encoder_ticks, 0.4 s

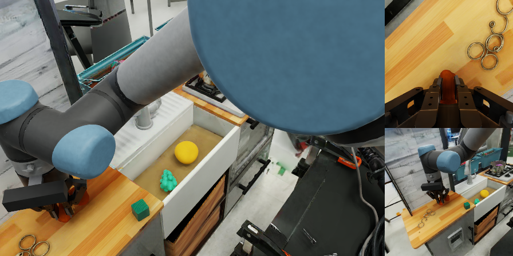R joints -167 -33 78 -135 -90 229, 684 294 58, 0 0 -100, 59 81 0, 16. Camera 241 406 660, 46 -54 -70, -76 -65 0
147,1669,2939,511,1024,4655,16

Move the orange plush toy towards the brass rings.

147,1677,2938,505,1024,4652,0
